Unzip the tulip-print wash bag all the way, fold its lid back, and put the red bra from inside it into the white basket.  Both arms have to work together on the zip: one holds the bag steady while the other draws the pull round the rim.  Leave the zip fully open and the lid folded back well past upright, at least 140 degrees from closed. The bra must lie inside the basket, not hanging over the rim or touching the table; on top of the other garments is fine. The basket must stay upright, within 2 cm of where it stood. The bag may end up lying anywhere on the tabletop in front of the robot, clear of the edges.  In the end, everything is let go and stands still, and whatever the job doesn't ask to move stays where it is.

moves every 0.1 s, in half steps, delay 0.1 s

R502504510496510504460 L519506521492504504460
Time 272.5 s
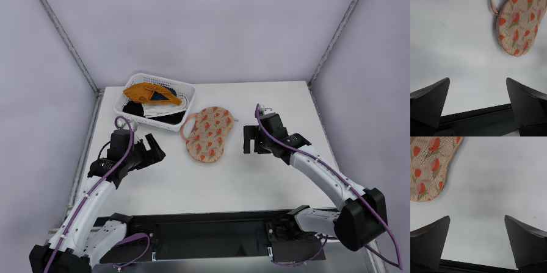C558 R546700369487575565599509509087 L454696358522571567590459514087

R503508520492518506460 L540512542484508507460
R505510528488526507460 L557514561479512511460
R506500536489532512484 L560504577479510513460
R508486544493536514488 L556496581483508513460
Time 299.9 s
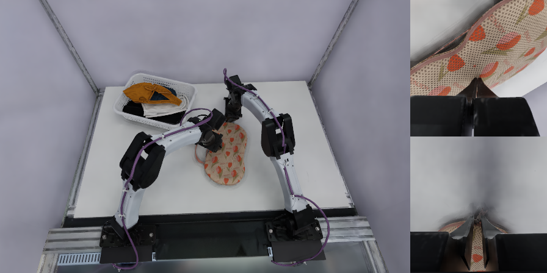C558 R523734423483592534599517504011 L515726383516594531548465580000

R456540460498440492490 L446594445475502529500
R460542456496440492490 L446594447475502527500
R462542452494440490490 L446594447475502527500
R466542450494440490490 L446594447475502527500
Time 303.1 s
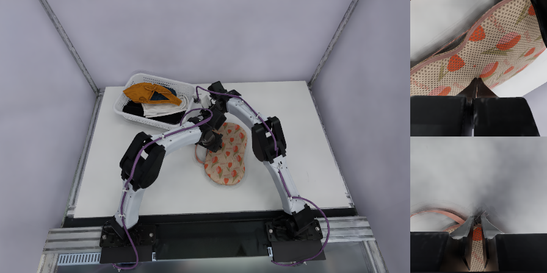C558 R501734411453586520559514580011 L515726383516594531548465580000

R500498500500502500490 L446594445475502527500
R502500500500502500522 L460570460481500521500
R502500498500502498522 L473546473487500513500
R502502498498502498520 L485524485492500508500
R502468504504502502500 L490488492496500506500
R502440508510502506500 L496450498498500502500
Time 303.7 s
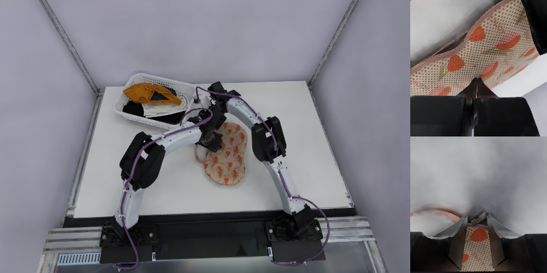C558 R501734410453586519559514580032 L515726383516594531548465580000

R507412514514502509500 L492450494502514506532
R515386521520502511500 L488460491506530508532
R523386515516516511540 L477482479505544514526
R533392514512532509540 L473488475505552516500
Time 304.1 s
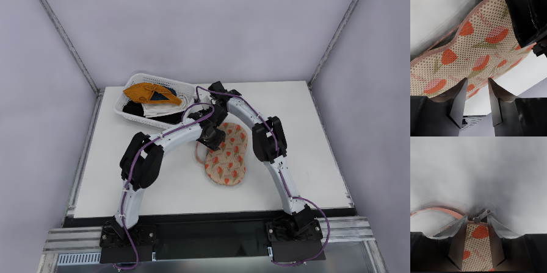C558 R502731409454587519558514580043 L516721384516594531557465574032

R543408512506546506532 L475484475507554516500
R543422516502556504506 L475480475507556514500
R545434516500560504500 L473478477509556514500
R543436516500562502500 L473476479509556514500
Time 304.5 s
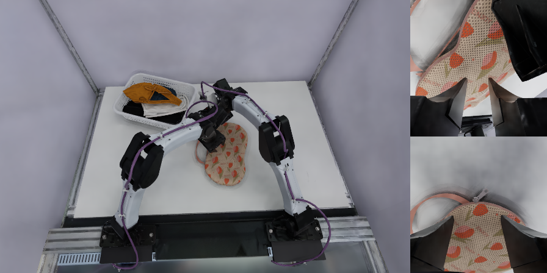C558 R509727407460589522573516567075 L515722381516594530577469556032

R545434512500564502500 L471472481509556512500
R548434510498564502500 L469472481509556512500
R550434508498564502500 L469470481509556512500
R550434506498564502500 L469470481509556512500
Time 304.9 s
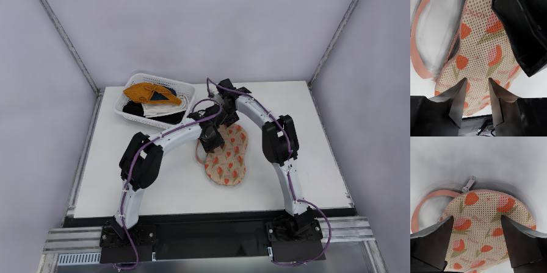C558 R515726406471592525588516545075 L514722379517594529591474532032

R552436504498566502500 L469472481509556512500
R550436502496566500500 L469472481509556512500
R550436502496564500500 L469472481509556512500
R548438502496564500500 L469472481509558512500
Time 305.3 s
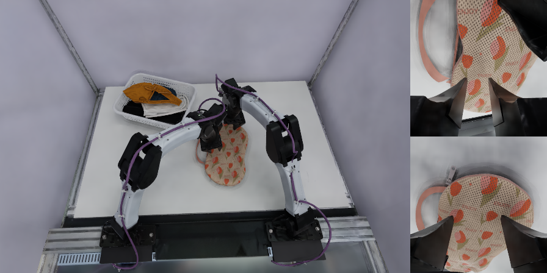C558 R522725404481595524597515519075 L512722376518594529598480506032

R544438504498564500500 L469472481509558512500
R538436504500566500500 L469474479507558512500
R528438503498564502500 L471474479507556512500
R522442501496564504500 L471474477507556512500
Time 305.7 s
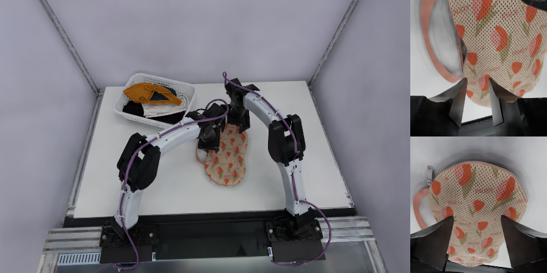C558 R527725401491598518599511492075 L510721374518594527597487479032

R512444501496564508500 L473474477509556512500
R504446504496564508500 L475472477510558510500
R498450506496564510500 L475474475509558512500
R494454506494564510500 L475478475507558512500
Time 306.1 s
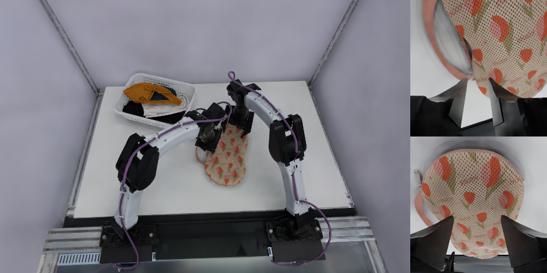C558 R528724398495599511594508466075 L507720373519594527589496455032

R492462504492564510500 L475484479507558512500
R490466502490564510500 L477486483507558512500
R488472499487564511500 L482488491510560508500
R488476499485564511500 L486488497512560505500
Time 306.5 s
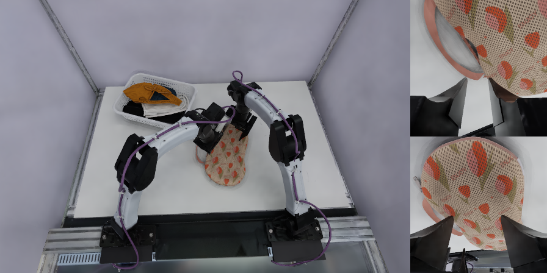C558 R528723396497600504582505443075 L505720373519595527574504433032

R488480497485564511500 L492488508514560501500
R488484495484564509500 L497488516516560497500
R488488493482564509500 L503486528518560495500
R491492488480564509500 L502486534518558493500
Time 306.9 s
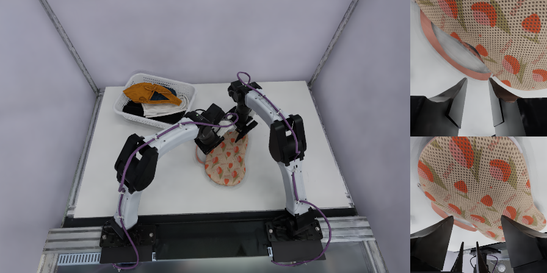C558 R526722394494600498564502424075 L504721373523594525552510415032

R491494486478564509500 L498490538518558493500
R493492484478564509500 L500492540518558493500
R494498496488550507500 L502496538518558495500
R498508502494534508500 L504500536516558495500
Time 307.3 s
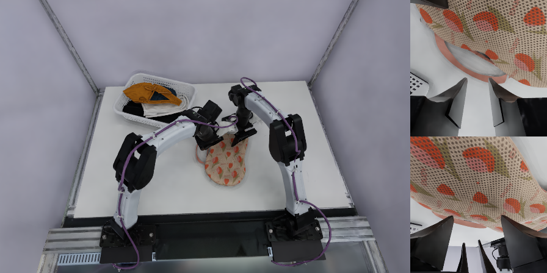C558 R525726390491599487544492410075 L503720379530592526529518406032

R499510514502522506500 L506504536516560495500
R497514522508516506500 L508508538514560495500
R510534510504512496500 L510510541514560495500
R518554503499508488500 L512506543516560495500
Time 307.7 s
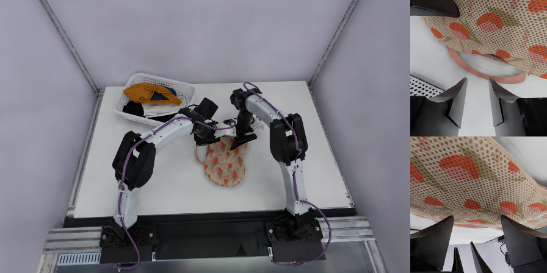C558 R525728388487598483538490408075 L502722383535591523502524403032

R530576493493506480500 L514500543516560493500
R541596486487504473500 L514496543516560493500
R541596486487504473500 L514496543516560491500
R541594486487504473500 L512500539514560493500
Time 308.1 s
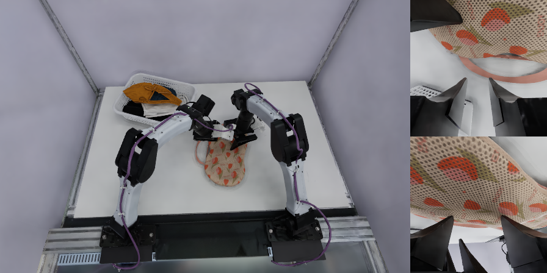C558 R525728388486598484537490408075 L502723390541589521477532408032

R539592486489504473500 L508504532512560495500
R539592486489504473500 L509504528512560497500
R539592486489504473500 L507506524510560496500
R539590490489504473500 L503506522510560496500
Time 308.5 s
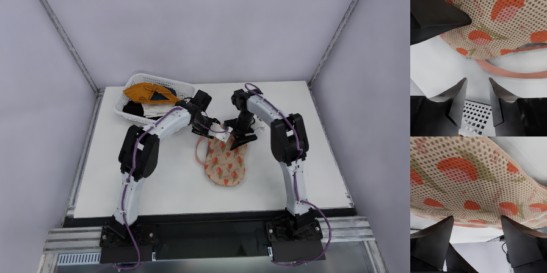C558 R526728388486598483537489408075 L502723396545587517456539419032

R539590488489504473500 L505510526508558496500
R539590488489504473500 L505516528506554496500
R539592486489502473500 L505514516500540496500
R539590488489502473500 L508518508496526496500
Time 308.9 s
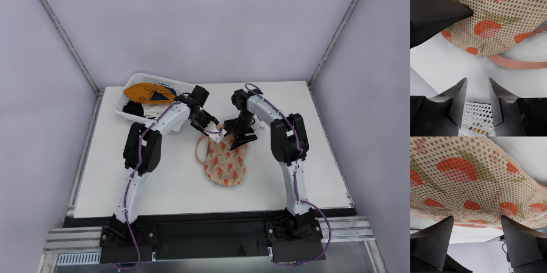C558 R526728388486598483536489408075 L502725404548587513437544436032

R539590488489502473500 L506516500492514496500
R539590488489502473500 L510514504490508494500
R539592486489502473500 L508514504490504494500
R539592486489502473500 L506514502488502493500
